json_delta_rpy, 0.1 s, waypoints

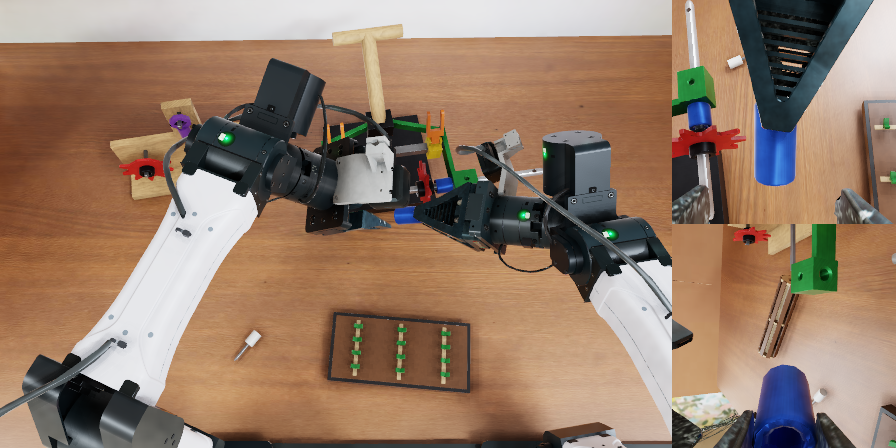R 298 -64 231, 28 84 -47, 6 -50 -86, 22. L 299 -4 261, 2 -74 -67, -99 9 -13, 48. Camera 25 41 881, 37 2 -93, 0 -100 -2

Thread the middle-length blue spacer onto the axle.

{"right": {"position": {"x": -0.9, "y": 0.1, "z": 2.3}, "rotation": {"roll": 0.1, "pitch": -0.3, "yaw": 0.4}, "grip": 0.12}, "left": {"position": {"x": 0.4, "y": -4.9, "z": -5.4}, "rotation": {"roll": 0.0, "pitch": -0.1, "yaw": 0.1}}}
